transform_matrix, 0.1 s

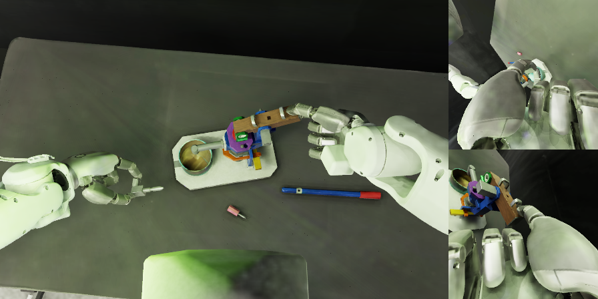R 489 -129 233, 33 89 -31, -5 34 94, 25, tips -50 -74 198, -48 -108 198, -29 -74 101, -9 -77 96, 10 -85 87. L 367 189 100, -33 -55 -77, 94 -9 -33, 14, tips -41 85 192, -42 107 192, -23 80 98, -2 81 92, 15 86 84. Camera 175 2 1053, 28 0 -96, 0 -100 0
right matrix: -0.944 -0.049 0.325 0.489 0.291 0.340 0.894 -0.129 -0.154 0.939 -0.307 0.233; gripper: 0.025; thumb: -0.050 -0.074 0.198; index: -0.048 -0.108 0.198; middle: -0.029 -0.074 0.101; ring: -0.009 -0.077 0.096; little: 0.010 -0.085 0.087
left matrix: -0.113 0.938 -0.328 0.367 0.829 -0.092 -0.551 0.189 -0.547 -0.334 -0.768 0.100; gripper: 0.014; thumb: -0.041 0.085 0.192; index: -0.042 0.107 0.192; middle: -0.023 0.080 0.098; ring: -0.002 0.081 0.092; little: 0.015 0.086 0.084

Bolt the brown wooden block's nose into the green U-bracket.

right matrix: -0.944 -0.049 0.325 0.489 0.290 0.340 0.895 -0.129 -0.154 0.939 -0.307 0.233; gripper: 0.000; middle: -0.029 -0.073 0.101
left matrix: -0.372 0.868 -0.328 0.356 0.710 0.038 -0.704 0.152 -0.599 -0.494 -0.630 0.122; gripper: 0.000
